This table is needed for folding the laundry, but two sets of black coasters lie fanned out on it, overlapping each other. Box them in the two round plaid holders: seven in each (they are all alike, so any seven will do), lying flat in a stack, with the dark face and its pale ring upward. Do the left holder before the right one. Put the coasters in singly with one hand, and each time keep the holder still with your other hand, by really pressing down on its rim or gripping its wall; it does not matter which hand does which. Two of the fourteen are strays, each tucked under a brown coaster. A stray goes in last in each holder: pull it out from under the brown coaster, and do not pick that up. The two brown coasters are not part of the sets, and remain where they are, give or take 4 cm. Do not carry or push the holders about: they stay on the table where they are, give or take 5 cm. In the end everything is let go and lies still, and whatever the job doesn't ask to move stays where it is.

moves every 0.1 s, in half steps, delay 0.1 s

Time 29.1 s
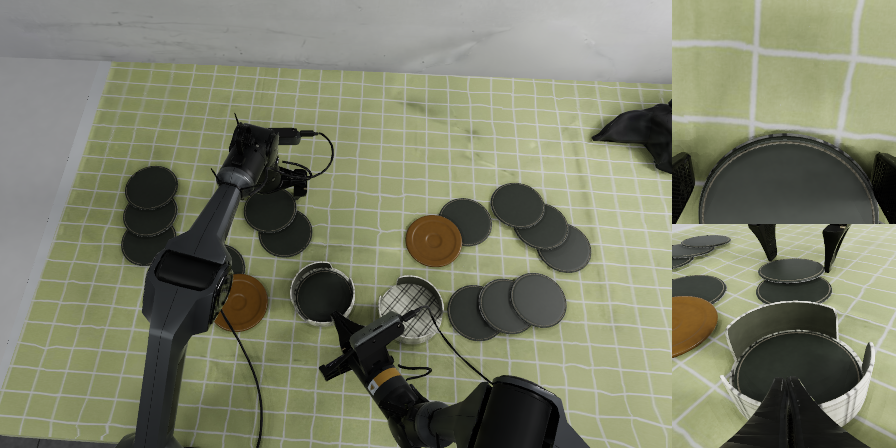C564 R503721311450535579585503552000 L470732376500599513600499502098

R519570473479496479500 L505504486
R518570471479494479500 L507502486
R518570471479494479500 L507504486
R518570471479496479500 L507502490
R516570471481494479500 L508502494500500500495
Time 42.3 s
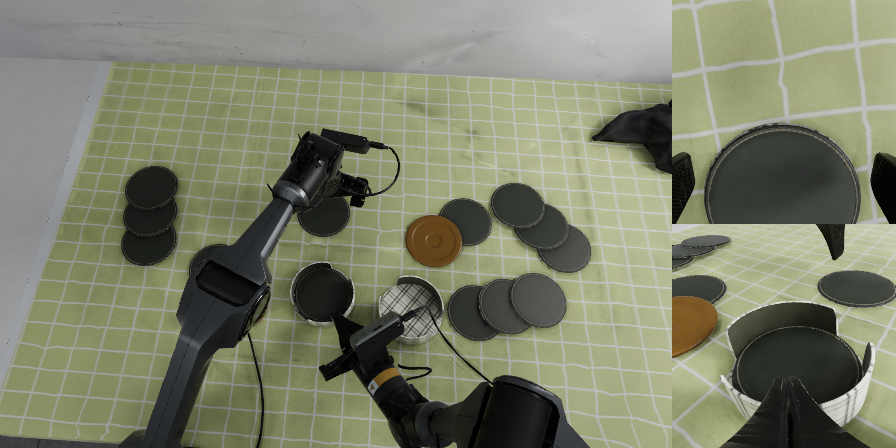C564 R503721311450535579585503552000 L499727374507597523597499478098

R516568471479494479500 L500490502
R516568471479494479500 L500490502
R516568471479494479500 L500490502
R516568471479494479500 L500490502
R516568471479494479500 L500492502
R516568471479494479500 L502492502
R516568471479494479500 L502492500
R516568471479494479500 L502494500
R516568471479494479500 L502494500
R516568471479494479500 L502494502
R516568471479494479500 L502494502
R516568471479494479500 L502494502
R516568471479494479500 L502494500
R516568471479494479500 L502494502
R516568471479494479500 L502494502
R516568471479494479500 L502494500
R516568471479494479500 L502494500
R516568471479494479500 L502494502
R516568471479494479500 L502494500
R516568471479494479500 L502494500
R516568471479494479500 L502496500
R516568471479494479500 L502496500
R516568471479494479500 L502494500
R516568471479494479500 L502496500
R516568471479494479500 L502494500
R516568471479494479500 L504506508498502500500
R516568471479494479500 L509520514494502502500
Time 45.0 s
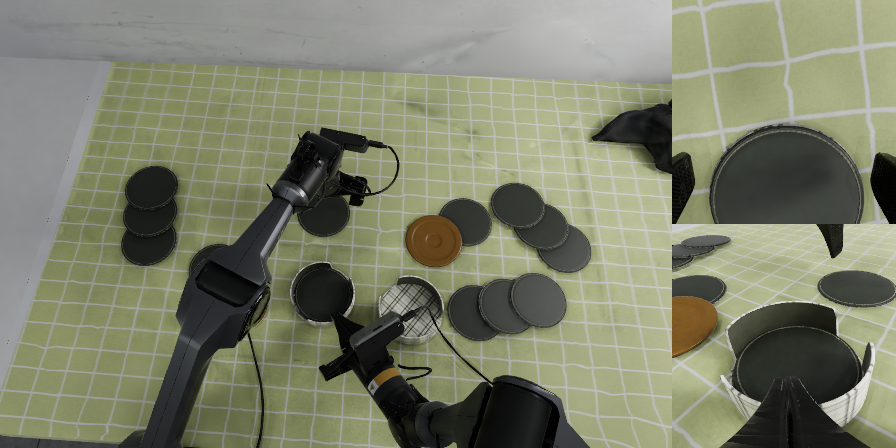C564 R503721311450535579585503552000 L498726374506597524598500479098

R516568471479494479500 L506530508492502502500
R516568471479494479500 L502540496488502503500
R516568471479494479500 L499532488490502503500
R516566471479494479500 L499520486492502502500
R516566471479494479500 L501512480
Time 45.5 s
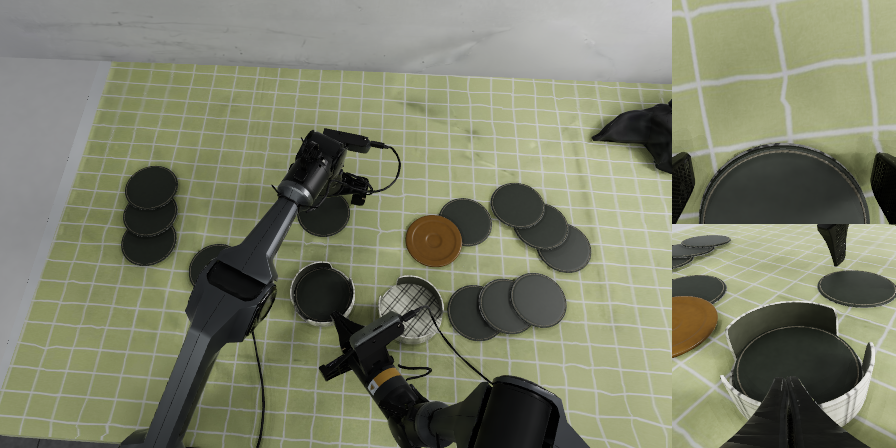C564 R503721311450535579585503552000 L499730376505597522598500479098

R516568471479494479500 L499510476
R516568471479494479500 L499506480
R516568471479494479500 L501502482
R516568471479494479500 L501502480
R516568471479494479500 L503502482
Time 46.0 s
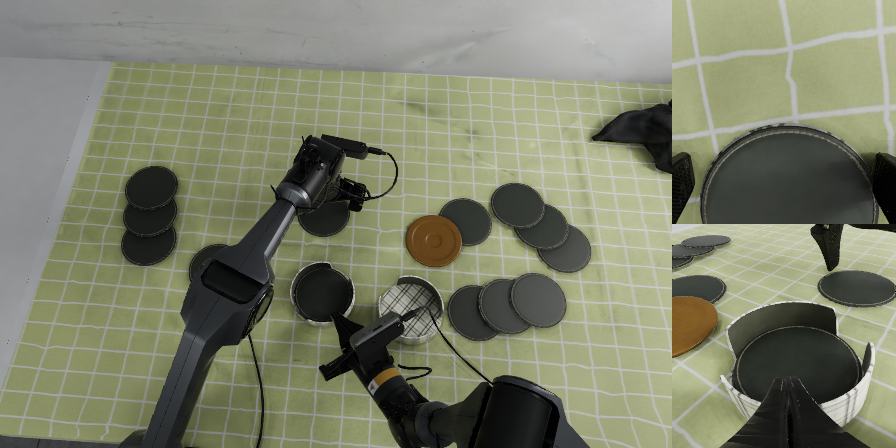C564 R503721311450535579585503552000 L498731373504598520598501479098

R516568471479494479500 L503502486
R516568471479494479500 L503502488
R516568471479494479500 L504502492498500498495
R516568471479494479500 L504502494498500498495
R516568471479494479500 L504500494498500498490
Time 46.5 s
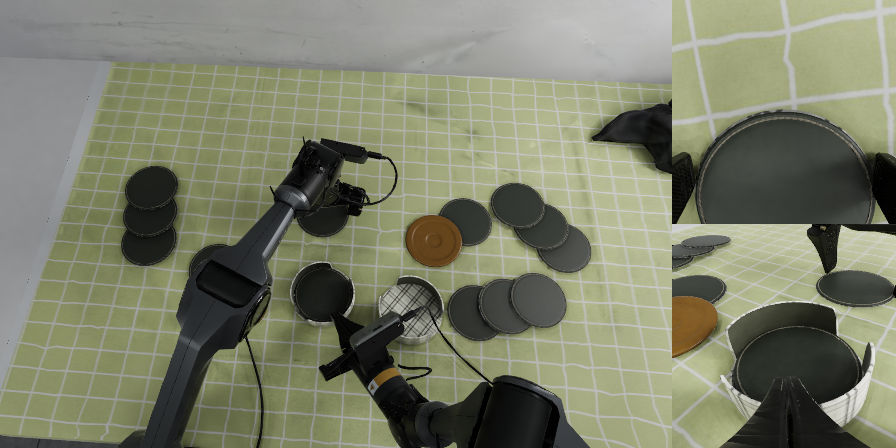C564 R503721311450535579585503552000 L498732371504598520598501478098

R516568471479494479500 L504500494498500498495
R516568471479494479500 L504502494498500500495
R516568471479494479500 L504502496498500498495
R516568471479494479500 L504500496498500498505
R516568471479494479500 L504500496
R516568471479494479500 L504502496
R516568471479494479500 L504502496
R516568471479494479500 L504500496
R516568471479494479500 L504500496
R516568471479494479500 L504500496
R516568471479494479500 L504500496
R516568471479494479500 L504502496
R516568471479494479500 L504500496
R516568471479494479500 L504500496
R516568471479494479500 L502500496
R516568471479494479500 L502500496
R516568471479494479500 L502502496
R516568471479494479500 L502502496
R516568471479494479500 L502500496
R516568471479494479500 L502500496
R516568471479494479500 L502502496
R516568471479494479500 L502502496
R516568471479494479500 L502500496
R516568471479494479500
R516568471479494479500 L502502496
R516568471479494479500 L502502496
R516568471479494479500
R516568471479494479500 L502490496
R516568471479494479500 L502480496
R516568471479494479500 L502462496508500498500
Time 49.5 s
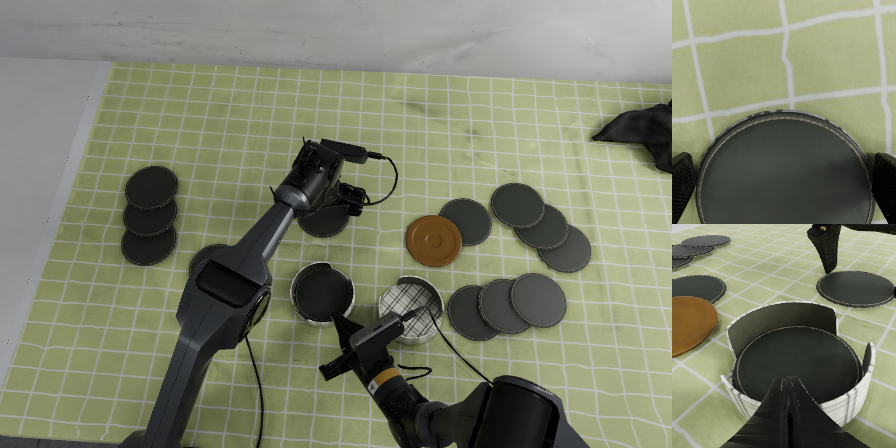C564 R503721311450535579585503552000 L498732371504598520598500478097

R516568471479494479500 L502444498516498497500
R516568471479494479500 L503422488530496494500
R516568471479494479500 L503410478538494492500
R516568471479494479500 L502424458538494494500
R516568471479494479500 L503440444534492494500
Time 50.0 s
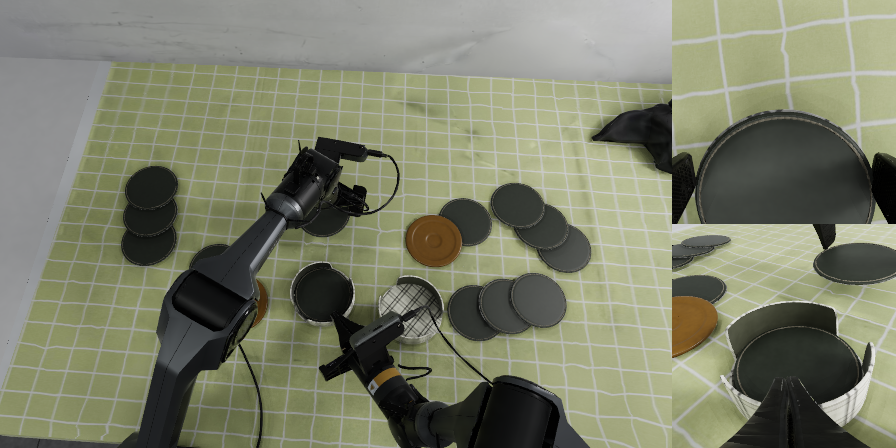C564 R503721311450535579585503552000 L498719366507594532598500481097

R516568471479494479500 L504456434530492494500
R516568471479494479500 L504472456520496497500
R516568471479494479500 L503482454516496497500
R516568471479494479500 L503490442514496497500
R516568471479494479500 L498494428516492497500
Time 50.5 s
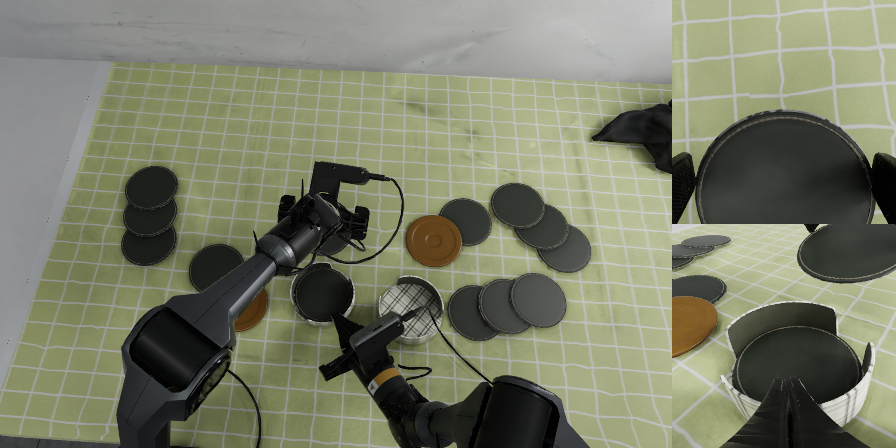C564 R503721311450535579585503552000 L498712353507588546599500485097

R516568471479494479500 L503494448512496499500
R516568471479494479500 L505496448512496497500
R516568471479494479500 L505500440512496497500
R516568471479494479500 L501502446510496497500
R516568471479494479500 L503504454508498500500
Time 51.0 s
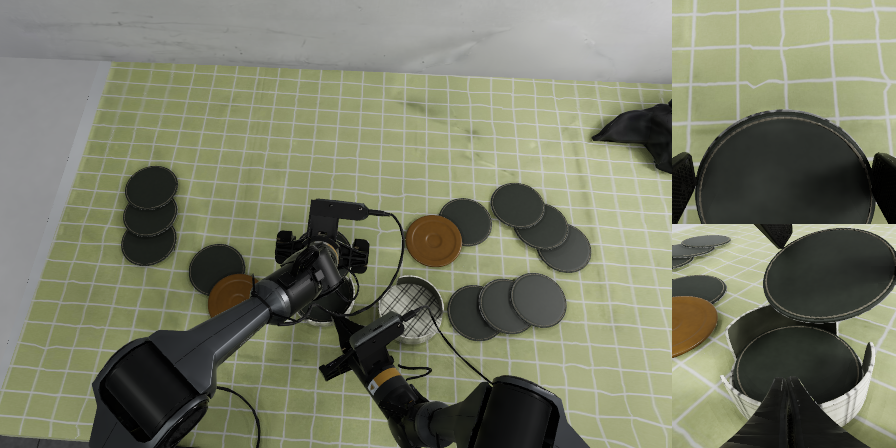C564 R503721311450535579585503552000 L498712339505585553599500490097

R516568471479494479500 L504506462508498500500
R516566471479494479500 L502516470
R516568471479494479500 L501522480
R516568471479494479500 L499524486
R516566471479494479500 L499520488
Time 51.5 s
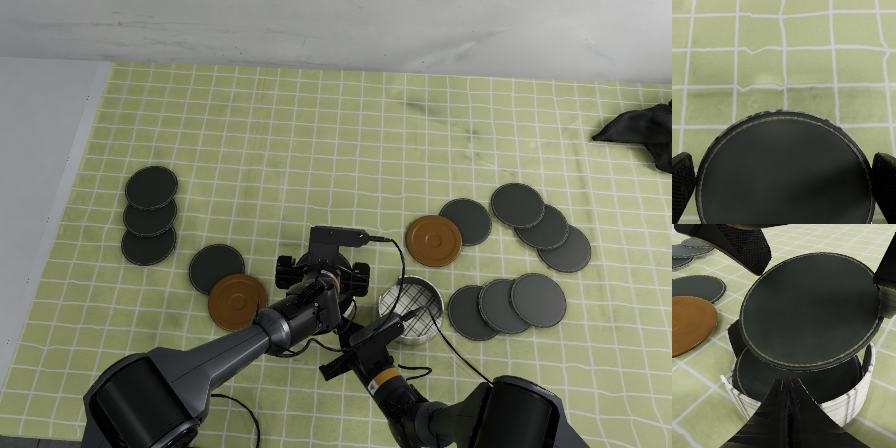C564 R503721311450535579585503552000 L498715332504583556600500492097

R516568471479494479500 L501518488
R516568471479494479500 L502510492
R516568471479494479500 L502510492
R516566471479494479500 L502510492
R516568471479494479500 L501510488
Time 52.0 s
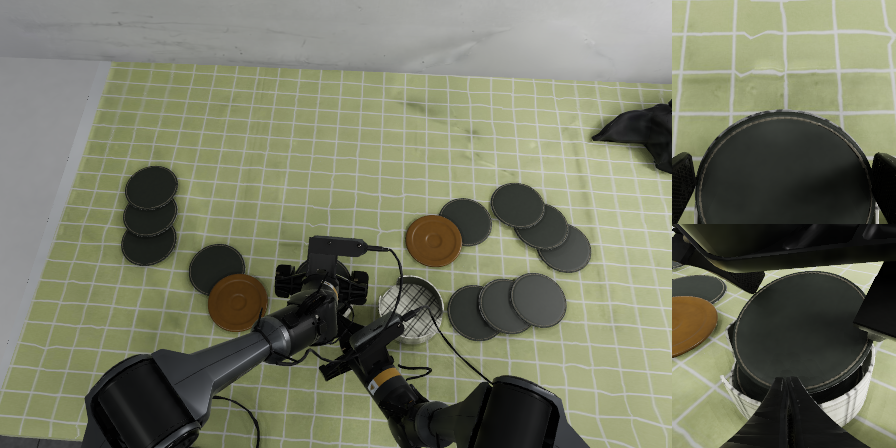C564 R503721311450535579585503552000 L497718329505583556600500492097

R516568471479494479500 L501512488
R516566471479494479500 L502508492
R516568471479494479500 L502504498
R516568471479494479500 L500500500
R516568471479494479500
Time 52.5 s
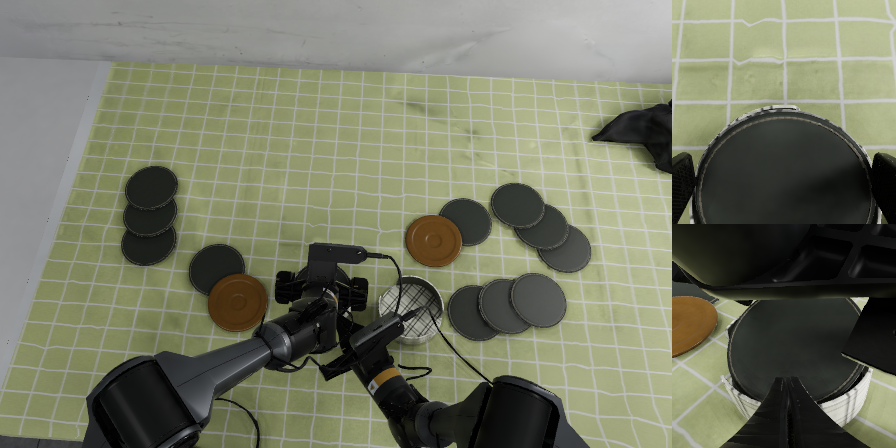C564 R503721311450535579585503552000 L497720328505583556600500492097

R516568471479494479500
R516568471479494479500
R516568471479494479500
R516568471479494479500
R516568471479494479500
R516568471479494479500
R516568471479494479500
